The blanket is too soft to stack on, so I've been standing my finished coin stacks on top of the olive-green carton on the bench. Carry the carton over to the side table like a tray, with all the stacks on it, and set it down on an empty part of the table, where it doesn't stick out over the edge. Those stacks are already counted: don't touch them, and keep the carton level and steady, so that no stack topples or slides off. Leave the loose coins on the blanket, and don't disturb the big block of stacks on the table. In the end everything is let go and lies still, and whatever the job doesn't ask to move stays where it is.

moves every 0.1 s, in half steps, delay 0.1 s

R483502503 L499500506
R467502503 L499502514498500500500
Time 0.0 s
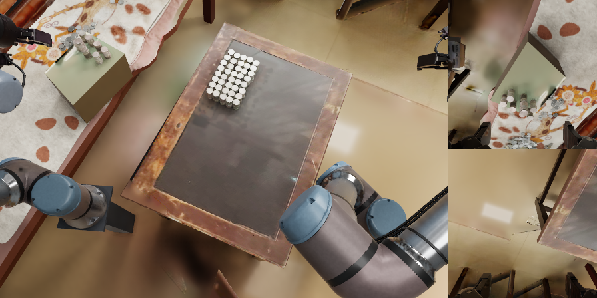C569 R641673371506588547401501511087 L375675394505588547400501508087

R421506508502498502500 L496502530494498499500
R383508510503496505500 L494504546492498500500
R340512513505494505500 L493506562488496499500
R311514515507494508500 L491508574484496499500
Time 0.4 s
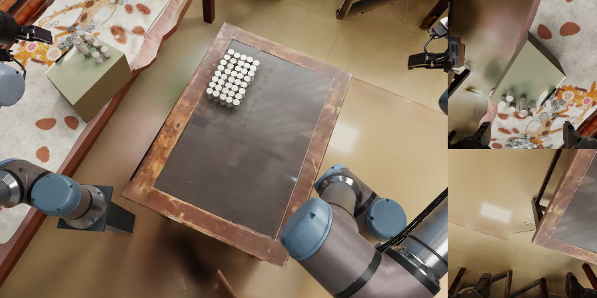C569 R633673372505588548400500510087 L374676396505589545400501507087

R290516517509492508500 L491510582482496498500
R278518517508492510500 L490512586480496500500
R272520515510492510500 L488516585478494499500
R268522515510490510500 L488518587476494499500
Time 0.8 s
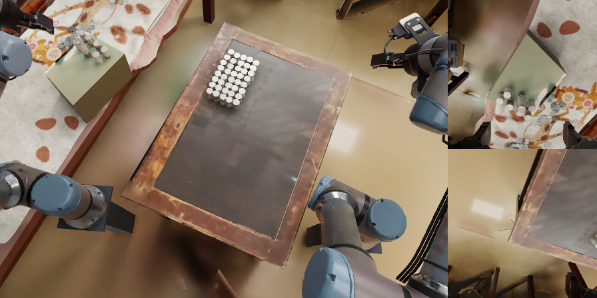C569 R606675375500586551400496506087 L373677407504593537400502505087

R266524512510490512500 L488520587476494499500
R266526512510490512500 L488522585474494499500
R265528510510490512500 L488524585474494499500
R265530510510490512500 L488526585472494498500
